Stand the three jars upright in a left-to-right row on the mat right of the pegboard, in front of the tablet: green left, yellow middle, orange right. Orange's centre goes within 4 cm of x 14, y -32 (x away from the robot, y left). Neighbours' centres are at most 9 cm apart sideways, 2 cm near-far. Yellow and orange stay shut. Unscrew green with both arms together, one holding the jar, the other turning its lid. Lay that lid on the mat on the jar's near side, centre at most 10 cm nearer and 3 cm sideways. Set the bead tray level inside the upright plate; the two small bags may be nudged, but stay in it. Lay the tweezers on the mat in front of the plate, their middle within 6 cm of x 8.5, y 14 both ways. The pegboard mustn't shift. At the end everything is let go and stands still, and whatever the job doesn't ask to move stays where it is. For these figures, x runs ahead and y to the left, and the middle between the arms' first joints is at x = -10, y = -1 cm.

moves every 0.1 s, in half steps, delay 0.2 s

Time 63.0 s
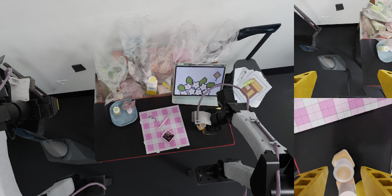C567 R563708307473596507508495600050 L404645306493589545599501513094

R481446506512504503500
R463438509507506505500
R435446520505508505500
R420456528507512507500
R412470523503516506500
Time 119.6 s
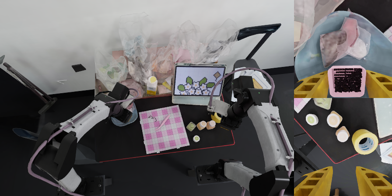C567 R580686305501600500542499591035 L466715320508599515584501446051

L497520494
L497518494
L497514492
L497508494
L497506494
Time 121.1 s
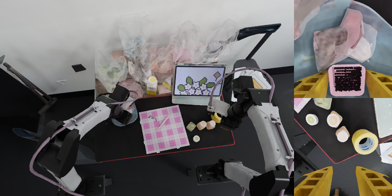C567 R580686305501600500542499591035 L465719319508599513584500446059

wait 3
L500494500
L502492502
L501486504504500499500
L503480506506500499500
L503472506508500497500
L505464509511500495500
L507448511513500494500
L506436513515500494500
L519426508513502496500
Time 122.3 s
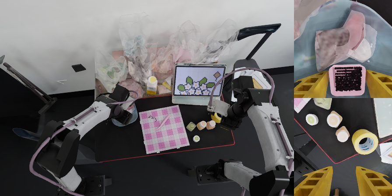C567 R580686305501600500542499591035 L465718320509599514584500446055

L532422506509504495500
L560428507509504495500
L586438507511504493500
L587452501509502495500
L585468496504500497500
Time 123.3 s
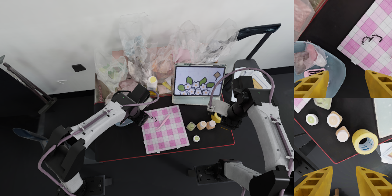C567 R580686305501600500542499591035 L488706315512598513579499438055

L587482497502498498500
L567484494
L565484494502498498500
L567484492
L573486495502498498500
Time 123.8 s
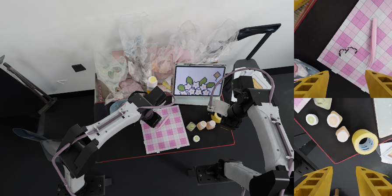C567 R580686305501600500542499591035 L501705312511599511578499437055

L567486492
L545486497
L534496502
L528502501504496500500
L528508499
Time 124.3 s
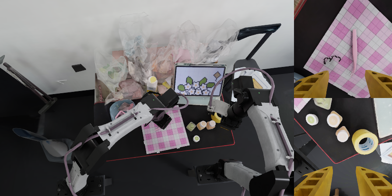C567 R580686305501600500542499591035 L511705311511599510577498436055

L526508499
L524504501
L522500503
L524500503504498499500
L526500503
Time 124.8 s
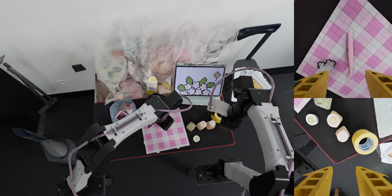C567 R580686305501600500542499591035 L514708310510599509577498436055

L524498503
L520494504
L519490506504498497500
L517488506504498497500
L517490506504498497500
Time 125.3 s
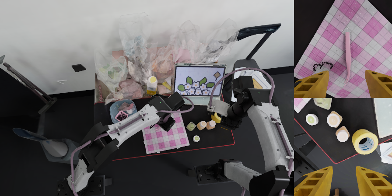C567 R580686305501600500542499591035 L515710309509599509577499436055

L516490504504498497500
L512492503
L508494503
L503496504
hold
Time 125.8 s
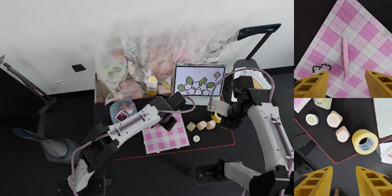C567 R580686305501600500542499591035 L517709310510599510577498436055

hold
hold
L502516500500498502471
L504528502498496504471
L502528500498496504486
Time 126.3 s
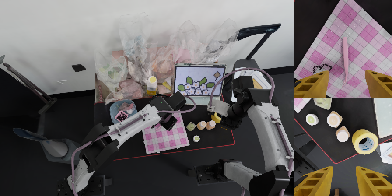C567 R580686305501600500542499591035 L517709310511599511578499437041

L500526500498498504500
L500518500
L498516498498500502500
L497520496
L497522496496500503500
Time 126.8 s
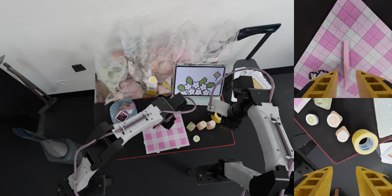C567 R580686305501600500542499591035 L518714311509599510579500438027

L495524495495500505500
L495524495495500505500
L497518496
L498508498
hold
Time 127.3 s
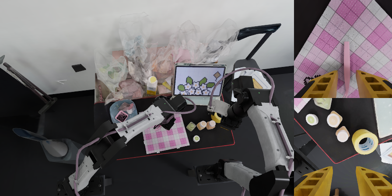C567 R580686305501600500542499591035 L518718311506599509579500438027

hold
hold
L498502498500500500473
L498502498498500500473
L498502498498500500492
L499502496498500502492
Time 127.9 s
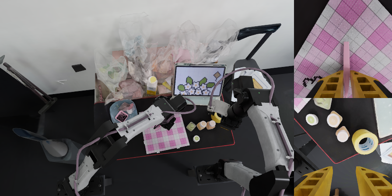C567 R580686305501600500542499591035 L518718311506599509579500438009

L498502498498500502492
L498498498
L500494498500500500492
L502488500500500498492
L502484500502500496492
L504476500
L502466500503500494492
L504452502505500493492
L506438503507500489492
L506438503507500489492
L506440503507500489492
L504448500505500491492
L502458500505500493492
L502460500505500495492
L502460500505500495492
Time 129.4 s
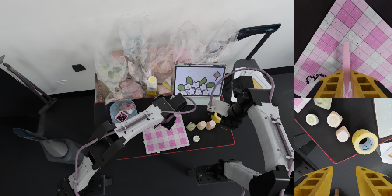C567 R580686305501600500542499591035 L518715311508599510579500438009

L500464500503500494492
L500476500
L498492498
L498504498
L498508498
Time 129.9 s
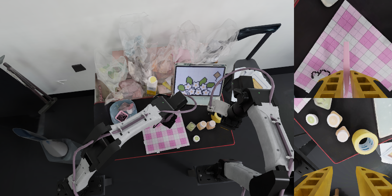C567 R580686305501600500542499591035 L519710312512598513579498438009

L498506498
L500506500
L500506500
L500506500
L498506500
L498506500
L498506500
L498506500
L471506488
L442506479
L448498477
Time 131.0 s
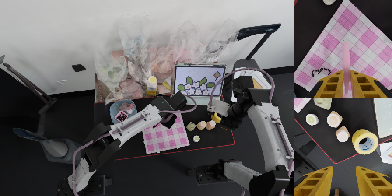C567 R580686305501600500542499591035 L518710311511599512579499438009

L445480485502502498492
L439476486
L426482479
L422486478502504498492
L422488476500504500492
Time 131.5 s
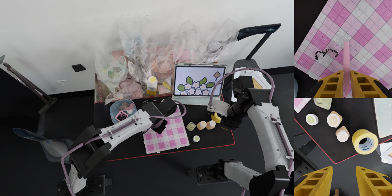C567 R580686305501600500542499591035 L504712304508599510579500439009

L424490477
L424492477
L425492475
L425494475500506498492
L425494475
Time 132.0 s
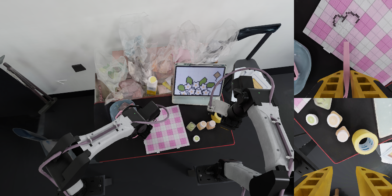C567 R580686305501600500542499591035 L489711299507599509579500439009

L425496475500506500492
L427496473
L427502473502506500492
L431508473500506500492
L438512478500506500492
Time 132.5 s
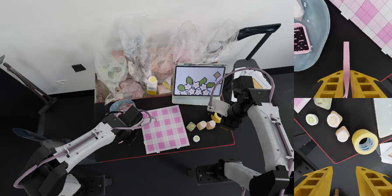C567 R580686305501600500542499591035 L472710292506599509579501439009

L454510484500506500492
L471518488500506498492
L485524494502506498492
L489528495
L491524495
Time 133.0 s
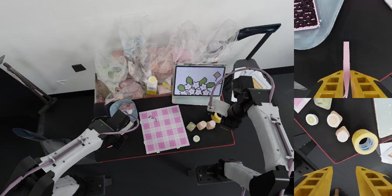C567 R580686305501600500542499591035 L463713289505599509579501439009

L490522497
L490522497
L489526495
L489528495
L491524495
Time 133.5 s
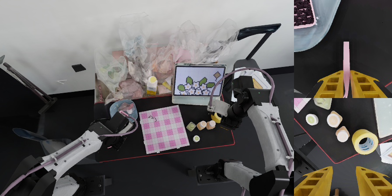C567 R580686305501600500542499591035 L462716289506599510578501438009

L491520495
L493516495
L493514495
L493514495
L493514495
L495510495
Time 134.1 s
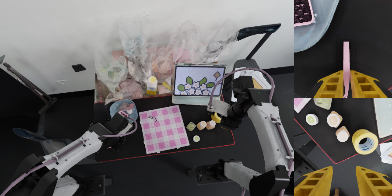C567 R580686305501600500542499591035 L461718289506599510578502438009

L499506496
hold
hold
hold
hold
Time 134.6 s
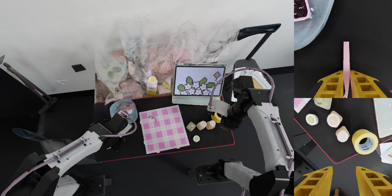C567 R580686305501600500542499591035 L461719288506599509578501437009

L500500500500500500524
L500500500500500500524
L500500500500500500517
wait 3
L500496500
L500494502500500498500
L502488502502500496500
L501484504
L503474504507500495500
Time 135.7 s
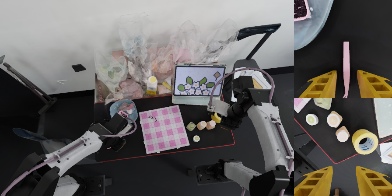C567 R580686305501600500542499591035 L461719288506599509578501437031

L505466507511500493500
L505454507511500493500
L503450504509500495500
L494440503504500497500
L491424509504500497500
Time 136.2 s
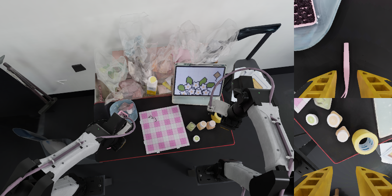C567 R580686305501600500542499591035 L461716288508599512578501437031

L466412514506500497500
L442408515506502497500
L444424513506504497500
L466442516508508497500
L484456514508508497500
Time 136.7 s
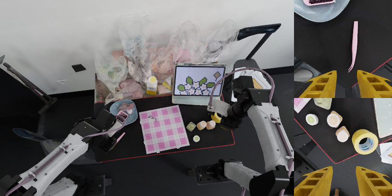C567 R580686305501600500542499591035 L451705286505600507580500440031

L487462510506506497500
L491462511508504497500
L492462513508504497500
L492462513508504497500
L492464513508502497500
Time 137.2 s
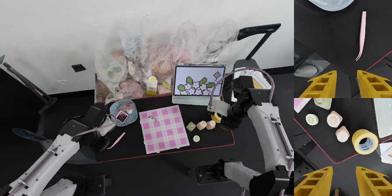C567 R580686305501600500542499591035 L445702285504600506578500438031

L492464513509502495500
L498468514509502495500
L502470512509502495500
L506472513508502497500
L506472513508502497500
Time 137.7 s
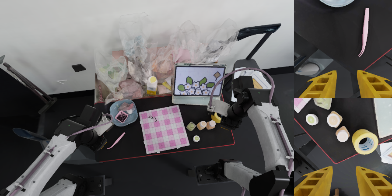C567 R580686305501600500542499591035 L443700285505600505578500437031

L506472513508500497500
L504472513508500497500
L505478511506500497500
L503488504
L502496502
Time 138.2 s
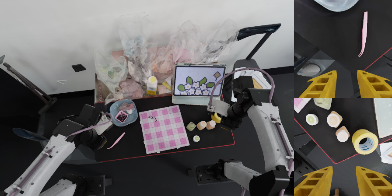C567 R580686305501600500542499591035 L443698287506600508578501437031

hold
hold
hold
hold
hold
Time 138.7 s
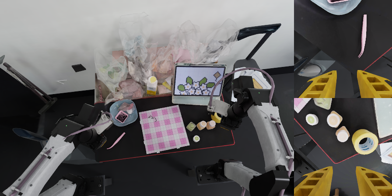C567 R580686305501600500542499591035 L443697287506599509578501437031

hold
hold
hold
hold
hold
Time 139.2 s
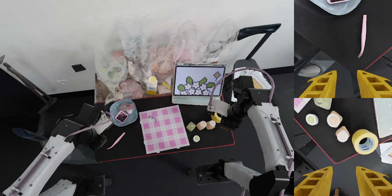C567 R580686305501600500542499591035 L444697287506599509578501437031

hold
hold
hold
hold
hold
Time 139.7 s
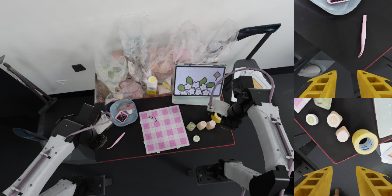C567 R580686305501600500542499591035 L444697287506599509578501437031

done
